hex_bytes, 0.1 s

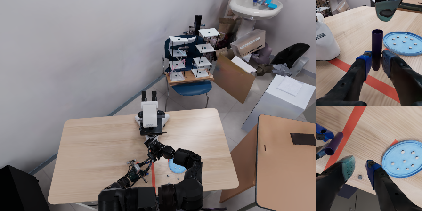R -37 1163 390, 1 100 1, 80 -1 60, 18. L -80 1207 372, 79 0 61, 61 0 -79, 13. Camera 1285, -2 83 56, 100 2 0

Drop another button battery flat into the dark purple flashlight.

7B38928658058007F9CB4800800800800800800FFF
